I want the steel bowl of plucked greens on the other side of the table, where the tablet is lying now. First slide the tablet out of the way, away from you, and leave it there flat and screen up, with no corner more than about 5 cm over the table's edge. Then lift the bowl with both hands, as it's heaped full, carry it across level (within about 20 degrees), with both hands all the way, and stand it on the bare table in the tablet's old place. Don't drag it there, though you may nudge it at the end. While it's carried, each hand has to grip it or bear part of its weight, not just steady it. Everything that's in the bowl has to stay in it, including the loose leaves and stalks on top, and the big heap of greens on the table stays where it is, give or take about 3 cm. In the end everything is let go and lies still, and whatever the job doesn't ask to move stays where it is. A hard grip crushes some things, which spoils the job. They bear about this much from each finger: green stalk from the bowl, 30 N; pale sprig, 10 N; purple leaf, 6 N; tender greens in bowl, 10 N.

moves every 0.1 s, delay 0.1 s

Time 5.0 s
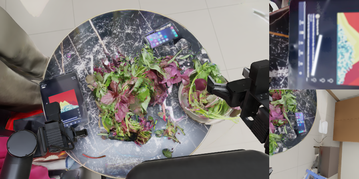C574 R568658308482557580597499523107e592654195 L435731259500600500595500532107e420645190

L499506501
L500505501
L500505501
L501507501
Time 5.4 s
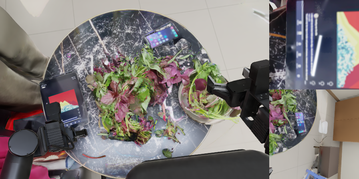C574 R568658308482557580597499523107e592654195 L434733259500600500595500531107e420645191

L501505500
L501503500
L500503501
L500503501
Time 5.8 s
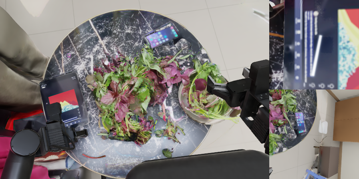C574 R568658308482557580597499523107e592654195 L434735259500600500595500531107e420646191

L501503501
L501503500
L500500500
hold
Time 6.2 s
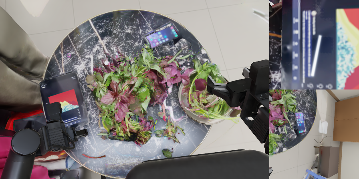C574 R568658308482557580597499523107e592654195 L434735260500600501595500531107e420646192

hold
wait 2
L499498502
L499495503
L496496512500501500500
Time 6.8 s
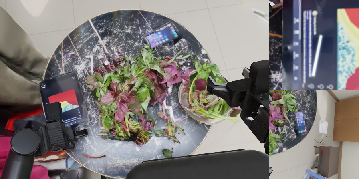C574 R568658308482557580597499523107e592654195 L434734259500600500595500531107e420646193

L492498519500503500500
L485498526501507500500
L480498529501511501500
L477497532501513501500
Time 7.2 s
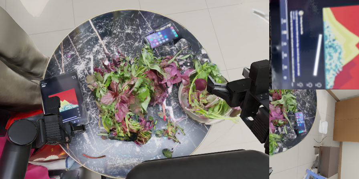C574 R568658308482557580597499523107e592654195 L431735265501600499597499524107e418645200

L478496534502513501500e481481539
L479496534501513502500e483479539
L478497533501514502500
L482496536501513501500
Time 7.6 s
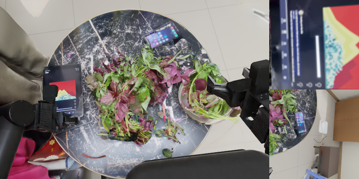C574 R568658308482557580597499523107e592654195 L422735277501600499600499505107e411638215

L485496536501513501500
L489496537502513501500
L490496537501512501500
L492496537501511501500
